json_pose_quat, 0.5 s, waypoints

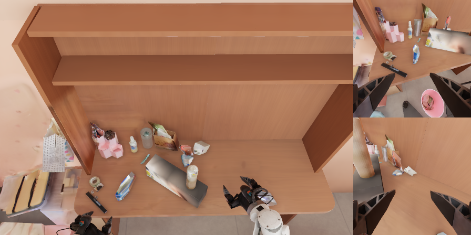R 470 -258 137, 84 33 -44, 44 -88 18, 80. L 348 293 105, 76 -24 -60, -28 -96 2, 80. Camera -1 -2 1178, 63 -1 -78, -1 -100 1
{"right": {"position": [0.470, -0.258, 0.137], "rotation": [0.044, -0.814, -0.241, -0.526], "gripper": 0.080}, "left": {"position": [0.348, 0.293, 0.105], "rotation": [0.073, 0.886, -0.123, 0.442], "gripper": 0.080}}

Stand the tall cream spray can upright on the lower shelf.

{"right": {"position": [0.445, -0.171, 0.166], "rotation": [0.125, -0.710, -0.311, -0.619]}}
